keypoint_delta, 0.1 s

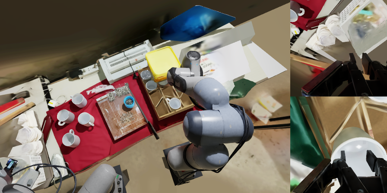R 249 1065 497, 0 100 0, -100 0 -8, 43. L -558 742 -50, -47 86 19, -38 1 -93, 20. Camera 1200, 0 94 35, 100 0 0

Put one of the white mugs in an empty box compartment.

R502514501539499502461500496 L500500500498500496502500504
